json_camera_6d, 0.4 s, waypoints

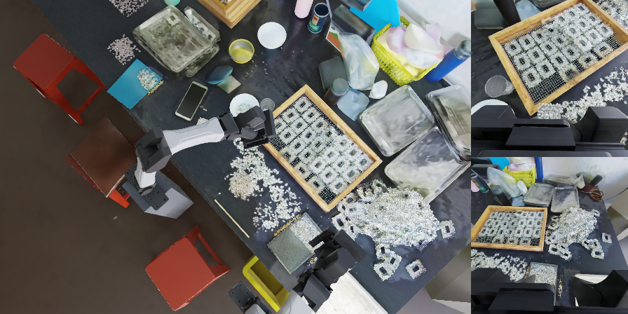R 305 281 1071, 53 -36 77, 70 69 -16, 74. L 71 -70 1285, 57 11 82, 13 97 -22, 45. Camera 1320, 0 -22 -98
{"right": {"position": [0.305, 0.281, 1.071], "rotation": [0.476, -0.626, -0.618, 0.703, 0.693, -0.159], "gripper": 0.074}, "left": {"position": [0.071, -0.070, 1.285], "rotation": [0.815, -0.228, -0.533, 0.127, 0.967, -0.219], "gripper": 0.045}}

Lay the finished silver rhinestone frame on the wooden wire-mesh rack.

{"right": {"position": [0.305, 0.281, 1.071], "rotation": [0.477, -0.626, -0.617, 0.703, 0.693, -0.159], "gripper": 0.074}, "left": {"position": [0.169, -0.111, 1.291], "rotation": [0.766, -0.399, -0.503, 0.342, 0.917, -0.207], "gripper": 0.034}}
